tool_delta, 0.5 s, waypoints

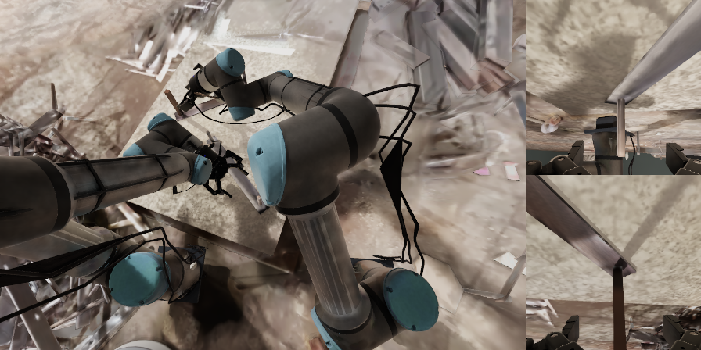R -334 639 575, -75 64 18, -23 1 -97, 87. L -106 665 226, 74 45 -49, 55 0 83, 88. Camera 758, -4 93 37, 100 5 0

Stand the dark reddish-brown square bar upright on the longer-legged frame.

R499499488500500500501 L500500500500500500500
